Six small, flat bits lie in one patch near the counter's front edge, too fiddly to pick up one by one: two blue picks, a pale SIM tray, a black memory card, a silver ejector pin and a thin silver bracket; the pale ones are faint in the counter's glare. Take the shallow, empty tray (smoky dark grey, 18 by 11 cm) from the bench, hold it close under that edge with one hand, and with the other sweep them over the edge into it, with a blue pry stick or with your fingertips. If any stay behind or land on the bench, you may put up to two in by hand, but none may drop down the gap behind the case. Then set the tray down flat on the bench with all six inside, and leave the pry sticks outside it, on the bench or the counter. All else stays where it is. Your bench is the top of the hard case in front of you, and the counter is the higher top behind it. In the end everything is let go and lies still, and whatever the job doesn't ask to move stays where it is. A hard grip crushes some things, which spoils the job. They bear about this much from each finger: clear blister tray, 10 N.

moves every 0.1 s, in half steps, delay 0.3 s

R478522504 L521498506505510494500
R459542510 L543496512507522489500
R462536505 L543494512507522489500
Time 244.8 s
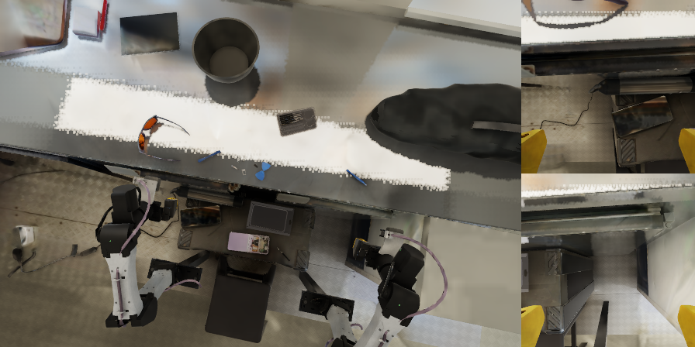C581 R591745232508587549597504477094 L417751272512589544598497479094

R459534502502504499493 L556492512511528486500
R454536506504506499493 L563492516512534486500
R453538504 L562494513511534486500
R455542503500508500500 L569492513512536484500
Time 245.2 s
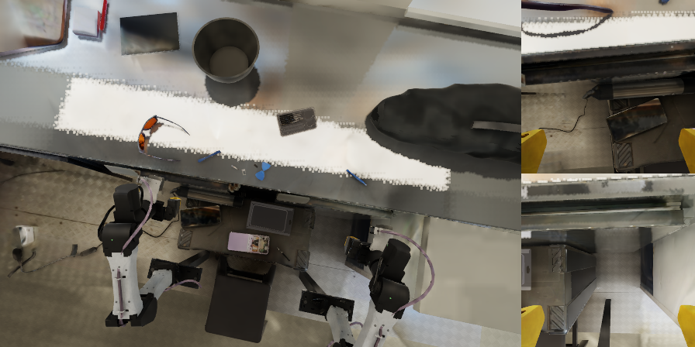C581 R585752234507588548598503479091 L422750274518587546596494472094

R452546506502508499500 L574492515514538483500
R457540504502508499500 L566492511510536484500
R457542504502508499492 L568494511510538484500
R454544508504508499492 L573492514513540481500
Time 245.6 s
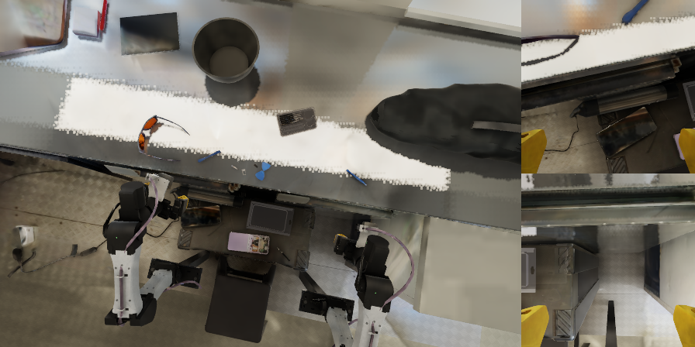C581 R576761236506588547598503481088 L431750277531582548590490457094

R457538504504508499500 L568492511512536484500
R457540504502508499500 L567494509509538483500
R454544508504508499500 L569494513513540481500
R460540506504508499500 L562496511512536484500
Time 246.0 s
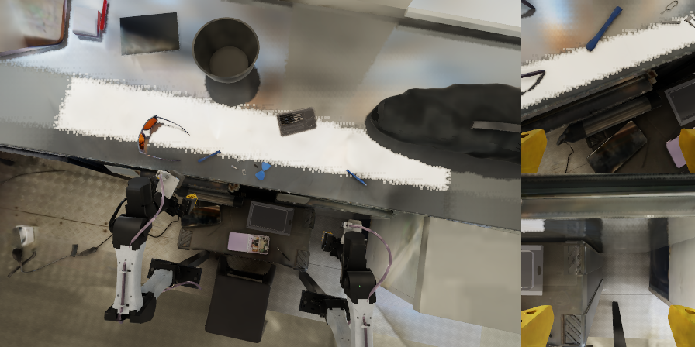C581 R567770237506588546598503482080 L440749280544577546581487443094

R458546506502508499493 L563498508512538484500
R455552511502510499493 L564496512513540481500
R459550508500508500500 L557498510512538484500
R458554506498508499500 L557502510511540482500
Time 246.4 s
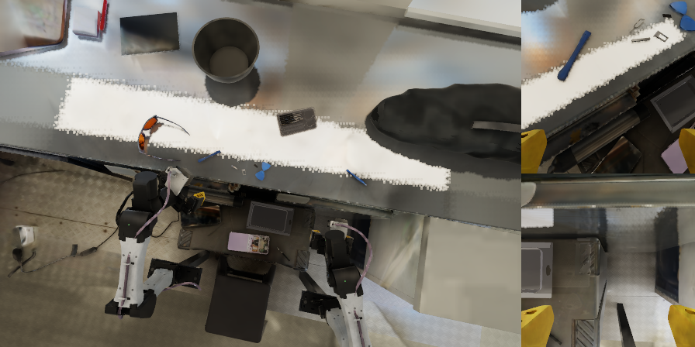C581 R559776239507587548598503481077 L448750283556571542571485431094

R455552511499508498500 L560500511513542481500
R459548510499506498500 L553500509514538483500
R459552508499508498492 L553504509513540481500
R455554509501508498492 L552502514515542481500
